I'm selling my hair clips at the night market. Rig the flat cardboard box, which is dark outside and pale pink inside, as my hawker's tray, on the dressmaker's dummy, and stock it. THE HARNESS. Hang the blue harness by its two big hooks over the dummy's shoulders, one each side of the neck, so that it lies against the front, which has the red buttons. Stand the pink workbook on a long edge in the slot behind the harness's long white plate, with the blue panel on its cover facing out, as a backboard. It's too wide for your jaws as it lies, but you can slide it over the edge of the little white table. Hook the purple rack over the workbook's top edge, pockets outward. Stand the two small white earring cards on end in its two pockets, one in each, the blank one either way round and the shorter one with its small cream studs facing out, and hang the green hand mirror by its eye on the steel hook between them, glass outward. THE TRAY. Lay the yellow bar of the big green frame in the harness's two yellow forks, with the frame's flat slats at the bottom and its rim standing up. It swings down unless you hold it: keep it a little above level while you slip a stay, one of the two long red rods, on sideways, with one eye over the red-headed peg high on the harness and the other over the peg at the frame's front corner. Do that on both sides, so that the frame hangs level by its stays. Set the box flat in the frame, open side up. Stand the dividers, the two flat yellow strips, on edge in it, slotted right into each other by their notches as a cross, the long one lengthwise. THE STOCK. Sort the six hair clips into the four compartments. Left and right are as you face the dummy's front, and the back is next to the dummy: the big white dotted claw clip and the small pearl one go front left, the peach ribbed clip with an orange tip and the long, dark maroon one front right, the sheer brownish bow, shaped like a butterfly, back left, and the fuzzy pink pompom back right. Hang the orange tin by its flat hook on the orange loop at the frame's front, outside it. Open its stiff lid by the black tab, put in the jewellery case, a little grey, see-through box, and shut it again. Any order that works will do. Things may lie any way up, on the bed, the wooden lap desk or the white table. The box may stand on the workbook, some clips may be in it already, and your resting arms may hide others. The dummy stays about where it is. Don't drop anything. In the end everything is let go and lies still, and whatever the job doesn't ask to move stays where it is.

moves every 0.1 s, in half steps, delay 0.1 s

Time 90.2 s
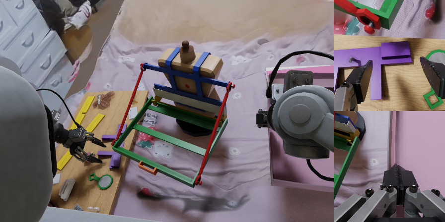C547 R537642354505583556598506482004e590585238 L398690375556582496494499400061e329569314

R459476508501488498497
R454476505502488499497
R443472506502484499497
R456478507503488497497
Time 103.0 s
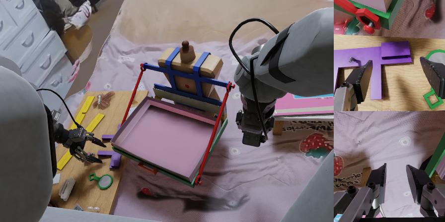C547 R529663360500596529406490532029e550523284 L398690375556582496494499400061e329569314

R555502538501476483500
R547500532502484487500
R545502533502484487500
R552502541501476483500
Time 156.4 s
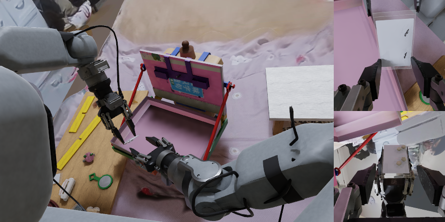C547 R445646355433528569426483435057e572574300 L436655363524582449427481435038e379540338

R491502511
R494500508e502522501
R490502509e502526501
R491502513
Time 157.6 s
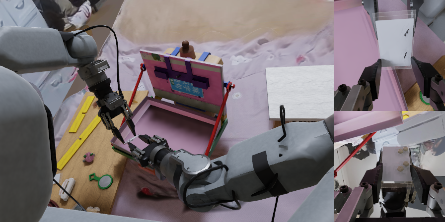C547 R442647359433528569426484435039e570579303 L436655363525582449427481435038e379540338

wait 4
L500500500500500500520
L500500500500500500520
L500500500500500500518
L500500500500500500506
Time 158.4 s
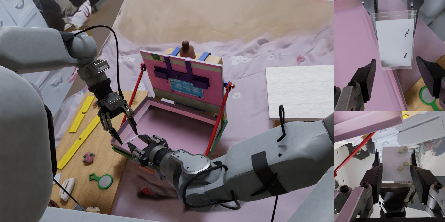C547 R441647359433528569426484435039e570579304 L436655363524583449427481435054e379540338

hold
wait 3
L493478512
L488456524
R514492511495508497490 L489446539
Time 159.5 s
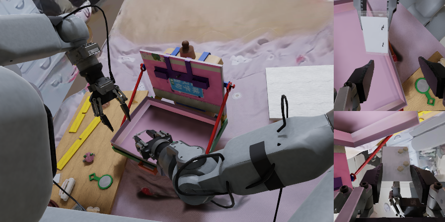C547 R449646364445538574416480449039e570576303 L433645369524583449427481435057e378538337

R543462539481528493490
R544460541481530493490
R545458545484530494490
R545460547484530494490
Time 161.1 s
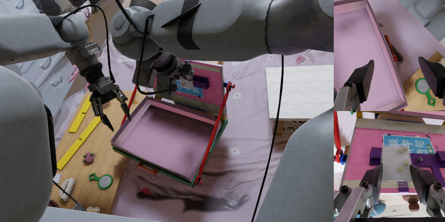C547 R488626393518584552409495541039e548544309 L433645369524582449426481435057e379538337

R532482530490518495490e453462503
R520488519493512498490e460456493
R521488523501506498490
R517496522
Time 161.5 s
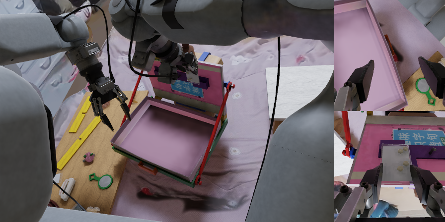C547 R493624397525586544413500550039e541539310 L433645369524582449427481435057e379538337

R514502519
R511504516498500499490e480480496
R510504514e477476494
R515494516
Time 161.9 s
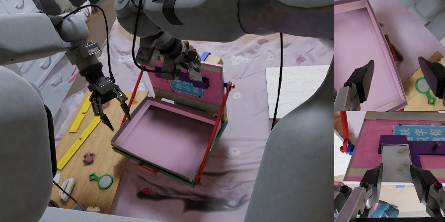C547 R494625400525587543413500549039e539538310 L433645369524582449427481435057e379538337

R513498515502502499490
R508500512
R504500507
Re491490497
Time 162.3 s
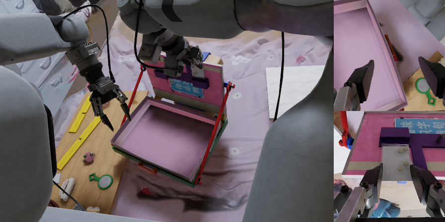C547 R496625402526586544414500550039e538536310 L433645369524583449427481435057e379538337

Re491490497
R503496503
R502498501
hold
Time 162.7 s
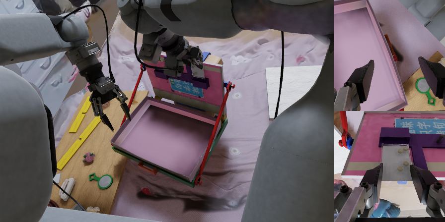C547 R496625402526586544414500550039e537536310 L433645369524583449427481435057e379538337

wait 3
R502502501500502500490
R502506501502504501490
R501514502
R500524500
R502528501
R502526501
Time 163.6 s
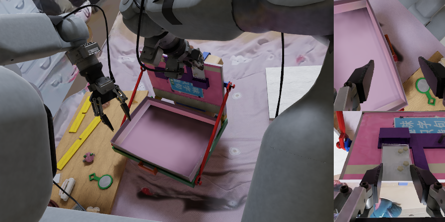C547 R497628403526586545414499552039e537536310 L433645369524583449427481435057e379538337

R500524500e492502507
R500522500e492502507
R502516499
R502516499
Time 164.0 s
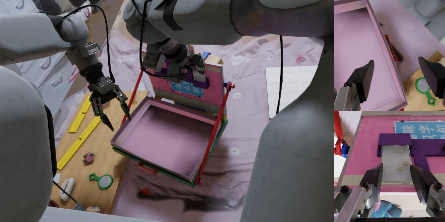C547 R497632403526586544414499552039e536537311 L433645369524583449427481435057e379538337

R502518499
R502520499
R500512500
R500506500
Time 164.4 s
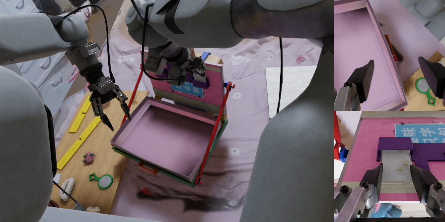C547 R497634403526586544414499552039e537538312 L433645369524583449427481435057e379538337

hold
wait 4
R500500500499500498514 L477512499504494505500
R500500500499500498510 L453524497508488512500
R502500499500500500508 L435530492506484515500
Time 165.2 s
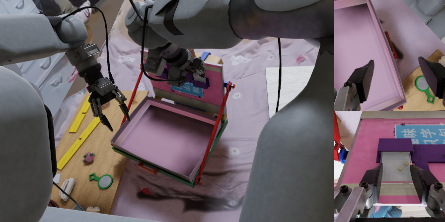C547 R497635403526586544414500552043e536538312 L430646369524584452429481432057e379537336

L435532490506482515500
L436532490508482514500
R493486492 L436532490508484514500
R489470483 L435532490506484515500
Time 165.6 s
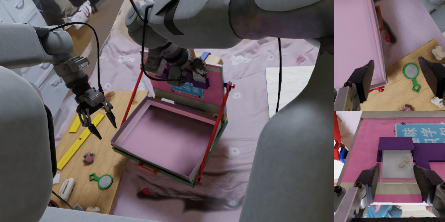C547 R497634403527586544415500552048e536538312 L417653369520590461440479423057e374532331

R486458481 L436532490506484515500
R502464470 L436532490508484514500
R517474459 L435532490508482514500
R524478453 L436532490506482515500
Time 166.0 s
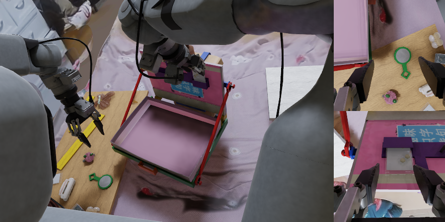C547 R497628398526586544415500552048e538535308 L404659369514594469452479415057e371530327

R535488450 L438532489506484515500
R548494450 L440530488506484515500
R556500450e535474444 L438530489506484515500
R532500468e511472459 L460520491505490509500
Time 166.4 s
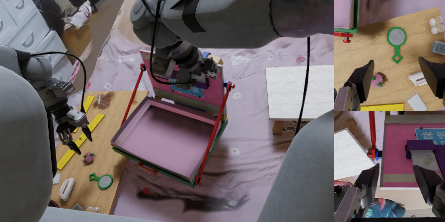C547 R505626389526586544415499552048e547532300 L391666368507597476465480408057e369528324

R541496475 L460522491505490509500
R557498475 L448528494508486512500
R571498471 L438532489506484513500
R542500479 L461520489502490508500
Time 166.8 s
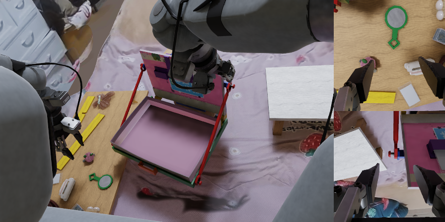C547 R517626383527586544415500552048e553530290 L380671367501598483477483404057e368527323

R541500492e517496472 L462520490505490509500
R558498499e522498468 L450528494508486512500
R577496500 L438532489506484515500e479510498
R548498500 L461522489503490510500e481510499
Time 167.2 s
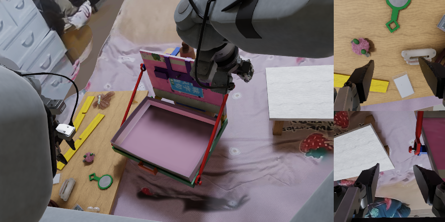C547 R526627382526586544414500551048e558530285 L371675367495599487485486402057e367528322

R545498512 L464524490504488507500
R554496521 L446530493508484512500
R568498524 L435536486506482515500
R552500522 L444534485506486513500
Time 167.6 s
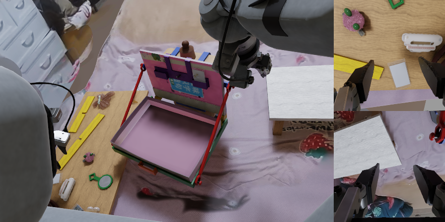C547 R537626384526586544414500551048e562532281 L361680367487599492496491400057e364530322

R539500518 L450530488505488511500
R529500514 L459524489503488510500
R524500512 L468520491502490508500
R515500508 L479514494501494504500e485510500
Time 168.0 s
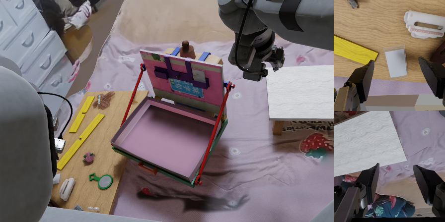C547 R545626388526586544414500552048e565534281 L351685365480598495506496400057e362532324

R506500505 L482512495501494504500e485510498
L482510497503494503500
L487510500
L488508495501496502500
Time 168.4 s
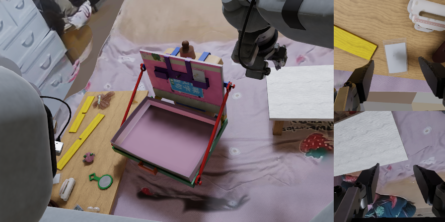C547 R546626389526586544414500552048e565535281 L347687365478597496510498400057e360534324

L486508496501496504500
L485508498501496504500
L486510496501496504500
L491506497
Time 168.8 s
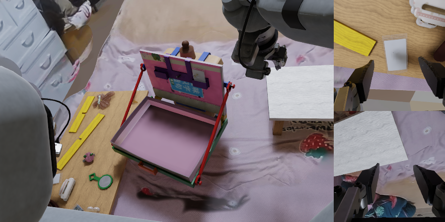C547 R546626389526586544414500552048e565535281 L344688365475597496512499401057e360535325

L497504497
L499502496
L501502496
L501502496
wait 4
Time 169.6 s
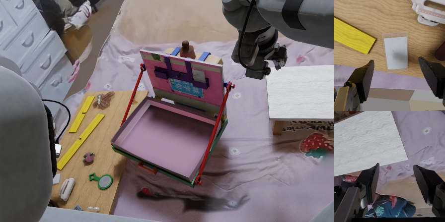C547 R546626389526586544414500552048e565535281 L344689364475597496512499401057e359536325

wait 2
L493522498
L486542496499496498500
L486546494
L488538501
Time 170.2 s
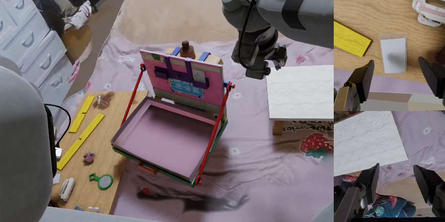C547 R546626389526586544414500552048e565535281 L342694363476597495514499401057e358539327

L492536502
L490534503
L495524504
L499514504
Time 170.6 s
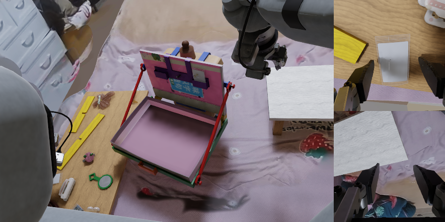C547 R546626389526586544414500552048e565535281 L340701362476597495515498401057e356544329

L502506506502500499460
L501502504502500499460
L501500504500500500460
L501500504500500500462
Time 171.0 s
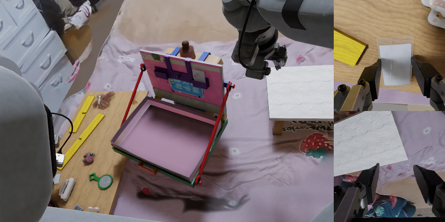C547 R546626389526586544414500552048e565535281 L340702363476597496515499401039e356545330

L501500504500500500462
L501500504500500500462
L501476504
L501452504
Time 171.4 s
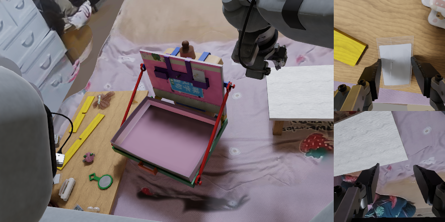C547 R546626389526586544414500552048e565535281 L340702363476597495515499401039e356545329

L502442506e496458466
L501444502e496460464
L500468500
L499488502
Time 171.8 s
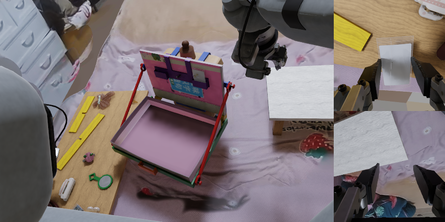C547 R546626389526586544414500552048e565535281 L340692363476597495515499401039e356538324

hold
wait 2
L524486512506498492490
L548472521512494484490
L560466528513490481490
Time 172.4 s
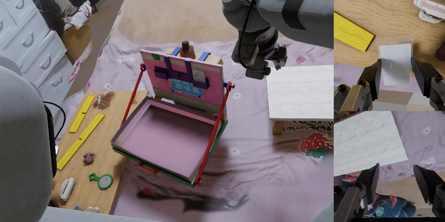C547 R546626389526586544414500552048e565535281 L343689364479598498516501401039e355536322

L562466527513490481490
L565464529515492479490
L539478518509496487490
L539478518509494487490
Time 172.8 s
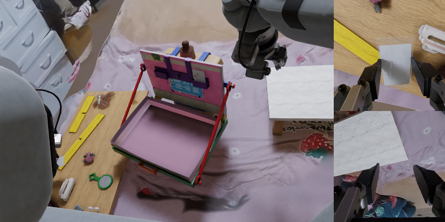C547 R546626389526586544414500552048e565535281 L355683369492600505523507403039e350533314

L555472523511492482490
L563464531515492479490
L541476519509494487490e476504474
L541476519509494489490e474508474
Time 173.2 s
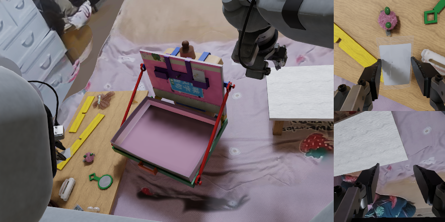C547 R546626389526586544414500552048e565535281 L365678374503599513530511405039e345533308

L555470523511492482490
L565462531515492479490
L539476520509496487490
L542476517509496487490
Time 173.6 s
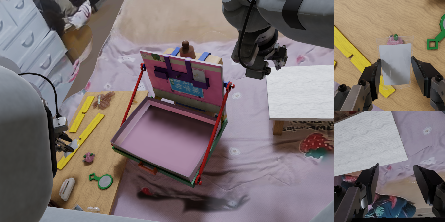C547 R546626389526586544414500552048e565535281 L373673378513597520536514408039e341534303

L555470523511492482490
L565464529513490480490
L539476518509494489490
L540476515509496489490
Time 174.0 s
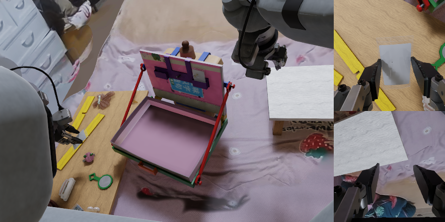C547 R546626389526586544414500552048e565535281 L383668382522594528543516411039e337536300

L554470521511492482490
L564464527513492480490e470532482
L541476517509496487490e478524488
L542474517509494487490
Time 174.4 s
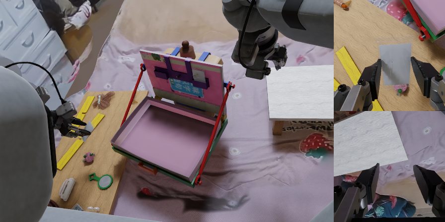C547 R546626389526586544414500552048e565535281 L392662386530589536549518415039e333540297

L553468524511492482490
L564462525513492480490
L540476515509496487490
L542476515509496487490
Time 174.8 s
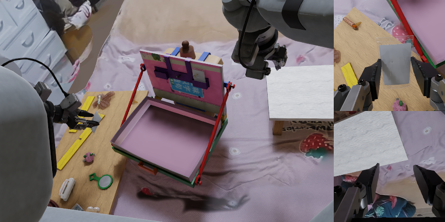C547 R546626389526586544414500552048e565535281 L402657390537582544556518419039e330544296

L553470524512492484490
L566464524513492480490
L543478512507496488490e487528504
L541480513507496488490e490528507
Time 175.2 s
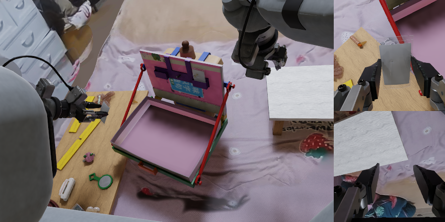C547 R546626389526586544414500552048e565535281 L412651395543574552562517423039e328549297

L553470524511492482490
L563464523513490480490
L541480511507496489490
L543480510507496489490
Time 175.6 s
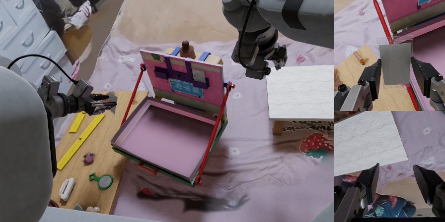C547 R546626389526586544414500552048e565535281 L421646399548565559568516428039e327553300

L552470522511492482490
L564466521513492480490
L539484511507496489490
L541482511507498489490
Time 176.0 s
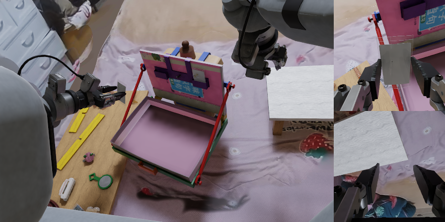C547 R546626389526586544414500552048e565535281 L431640403551554567573513433039e330554306

L550470523509492483490
L563466523511492480490
L543482510507496489490
L541484511507496489490
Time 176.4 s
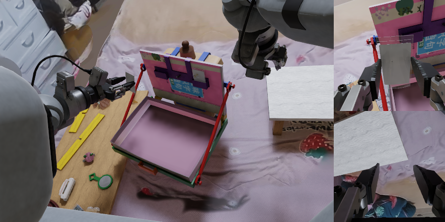C547 R546626389526586544414500552048e565535281 L441634408553543573578509438039e335554314

L552472520511492482490
L563468523511492482490
L537484514505496490490
L536482516507496489490e524514532
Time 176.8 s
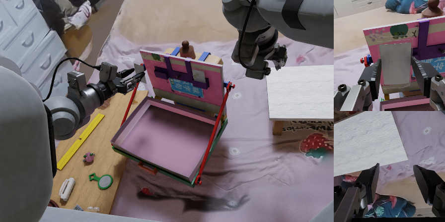C547 R546626389526586544414500552048e565535281 L450629411553533578582505442038e341554322

L538476524510492485490
L547478517509494487490
L536484516505496490490
L522488512504498493490
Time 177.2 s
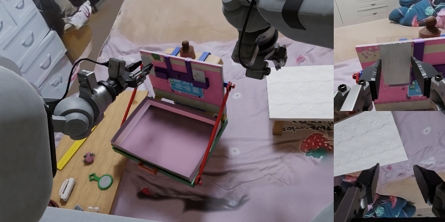C547 R546626389526586544414500552048e565535281 L457625415552524582584501446038e347556329

L513496517
L512502519
L512500519
L509500516e505516511
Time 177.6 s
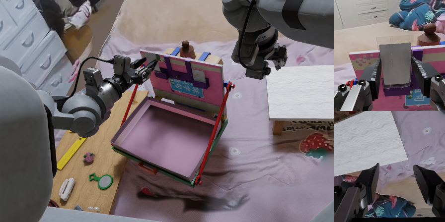C547 R546626389526586544414500552048e565535281 L460625418552522583585500447038e350557332

L510498514e503518510
L506500515501498498490
L507500517
L508500512
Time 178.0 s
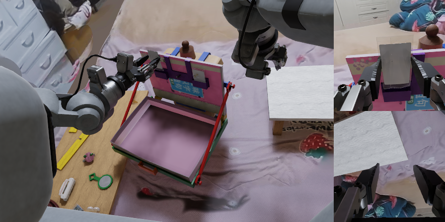C547 R546626389526586544414500552048e565535281 L463625420552521583585499447038e352559334

L504496507
L501498504
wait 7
L500508500
L501516502502500499490
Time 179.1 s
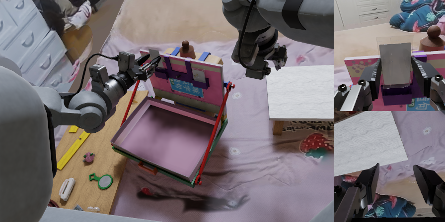C547 R546626389526586544414500552048e565535281 L463625421552520583585499447038e353559335

L501522502
L497528503
L497526503e496526507
L497526503e493530506
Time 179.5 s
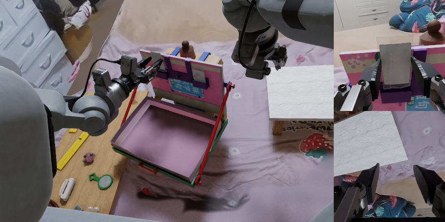C547 R546626389526586544414500552048e565535281 L464628422552519583585499447038e354562337

L497522503
L499518502
L499514502
L499514502
